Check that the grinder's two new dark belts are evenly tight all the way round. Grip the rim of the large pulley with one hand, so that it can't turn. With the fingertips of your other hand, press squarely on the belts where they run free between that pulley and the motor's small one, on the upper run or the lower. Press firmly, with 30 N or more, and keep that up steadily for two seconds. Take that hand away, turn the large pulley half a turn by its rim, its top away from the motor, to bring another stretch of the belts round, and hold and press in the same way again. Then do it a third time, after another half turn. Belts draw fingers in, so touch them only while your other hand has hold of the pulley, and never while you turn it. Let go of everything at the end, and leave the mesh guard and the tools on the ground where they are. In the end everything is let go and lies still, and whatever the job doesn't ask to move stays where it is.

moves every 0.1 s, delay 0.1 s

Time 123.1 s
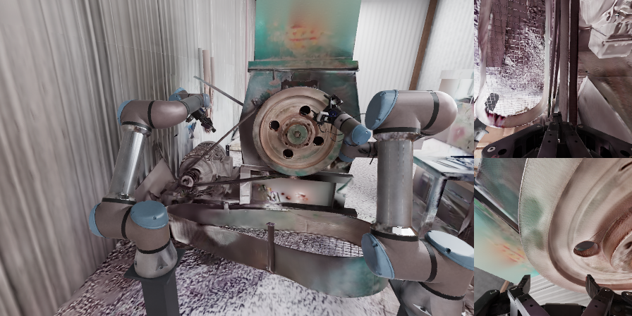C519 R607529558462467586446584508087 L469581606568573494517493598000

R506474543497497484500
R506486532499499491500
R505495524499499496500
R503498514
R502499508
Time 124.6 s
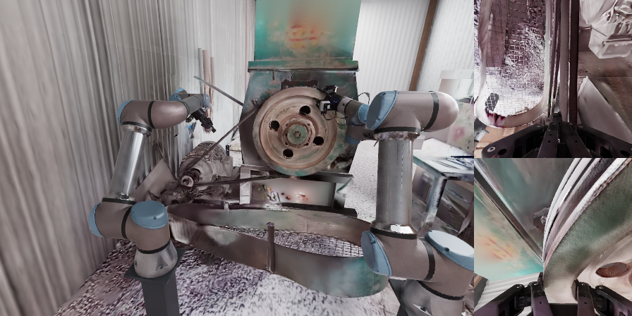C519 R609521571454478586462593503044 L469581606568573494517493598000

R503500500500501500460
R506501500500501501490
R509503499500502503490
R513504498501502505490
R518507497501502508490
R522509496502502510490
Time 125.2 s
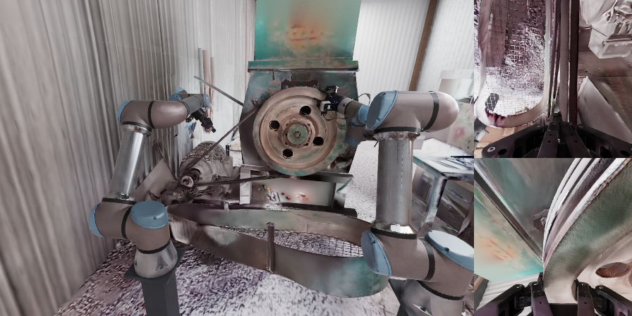C519 R610522571455477586461592504044 L469581606568573494517493598000

R526512494503502513490
R530515493503502515490
R535519492504502518490
R538523491504502521490
R541528489505502524490
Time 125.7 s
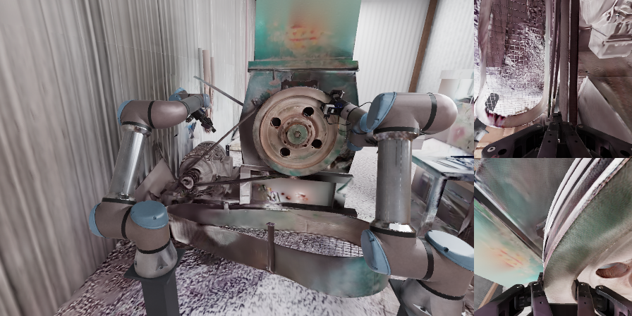C519 R617525569460469586448585507044 L469581606568573494517493598000

R543532488505503526490
R543537488505503527490
R543540488505503528490
R540544488505503529490
R538547488505503529490
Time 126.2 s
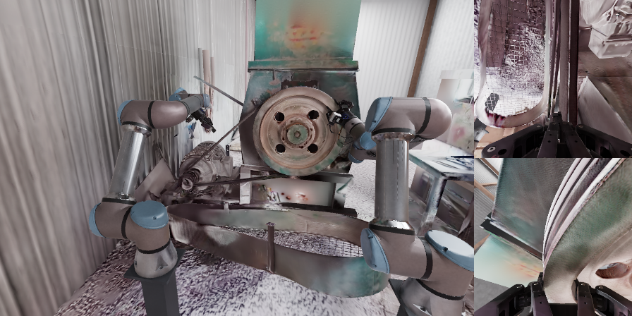C519 R629535566472455585428568513044 L469581606568573494517493598000

R535550489505503530490
R533552490505503530490
R529555490504503530490
R526556491504503530490
R522558492503502530490
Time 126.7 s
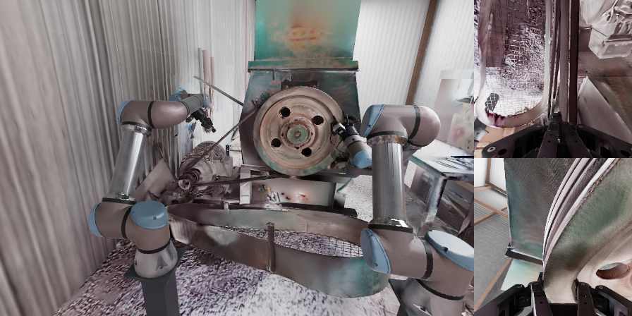C519 R640549563491445583411543518044 L469581606568573494517493598000

R519560492503502529490
R515561493502502530490
R512562494502502530490
R508563495502502530490
R504564496501502530490
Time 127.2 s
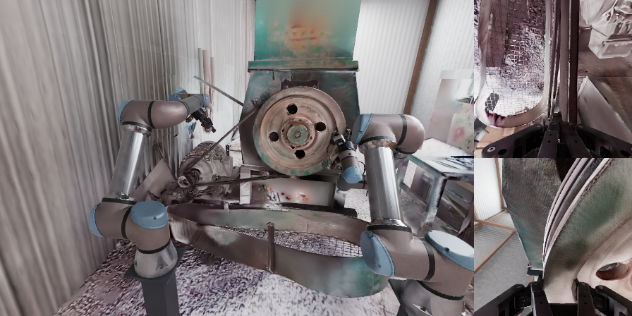C519 R645566561510443582403513521044 L469581606568573494517493598000

R500564497501501530490
R496564497501501530490
R492563498500500530490
R489563499499500531490
R484562500498499531490
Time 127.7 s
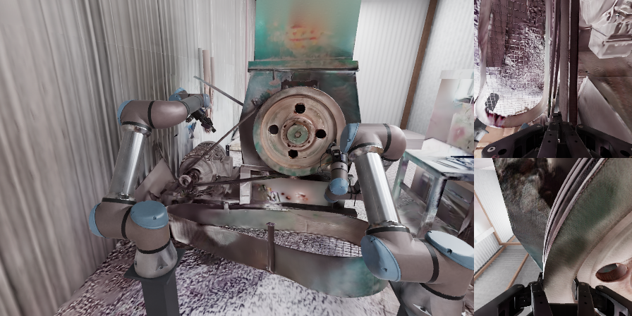C519 R645584560529448581404482522044 L469581606568573494517493598000

R481561501497498531490
R477560502496497531490
R474559503496496531490
R470557504496496531490
R466556505497495531490
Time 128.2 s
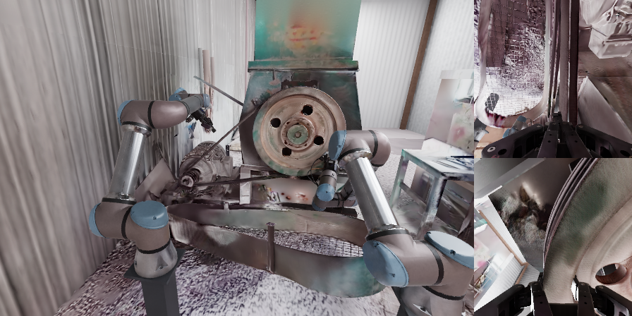C519 R640601560542462583415453521043 L469581606568573494517493598000

R463553506497495531490
R460551507498494531490
R456548508499494531490
R454546508499493531490
R451542509500493531490
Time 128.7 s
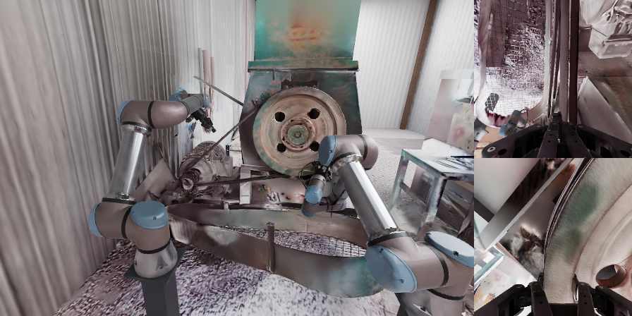C519 R630616562547479586433428519043 L469581606568573494517493598000

R449540510500493530490
R446536510501493530490
R444533511502493530490
R442529511503493530490
R441525512503493530490
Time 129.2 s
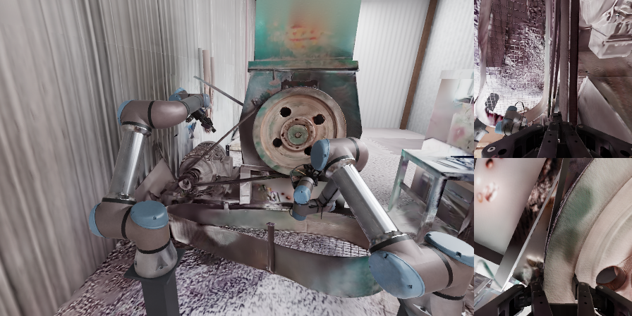C519 R615627565546493589458410514043 L469581606568573494517493598000

R439521512504493530490
R439517512504493530490
R438513513505493529490
R437509513506493529490
R438505513506494529490
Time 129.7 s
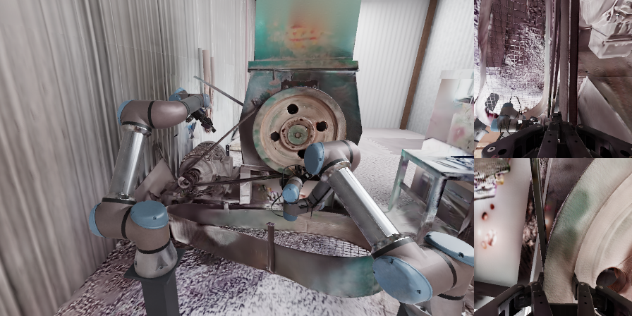C519 R598633568540502591488401508043 L469581606568573494517493598000

R438501514507494529490
R441498513507495528490
R444495513507496527490
R450493512506496524490
R455491510506497522490
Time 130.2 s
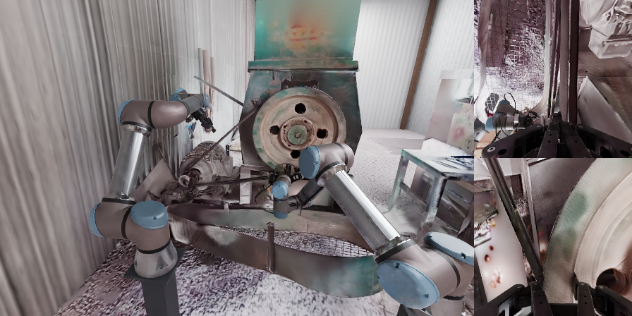C519 R581633572534507594517401501043 L469581606568573494517493598000

R463491509505497518490
R469492507504498515490
R476494505503498511490
R482495504502499508490
R488497503501499505490
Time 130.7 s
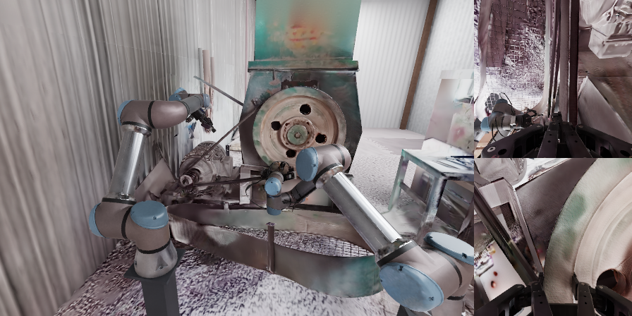C519 R570630575530508595535406497043 L469581606568573494517493598000

R492499502501499503490
R495500501
R497500500
R497501500
R498501500
